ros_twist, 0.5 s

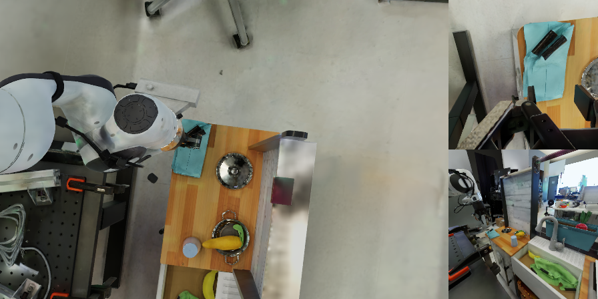R 489 284 133, 13 -4 -99, 99 -3 13, 45. Camera 600 229 1175, 0 5 -100, 99 16 1

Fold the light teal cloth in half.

twist: {linear: {x: 0.007, y: 0.001, z: 0.028}, angular: {x: 0.01, y: 0.05, z: 0.00}}
gripper: {position: 0.045}
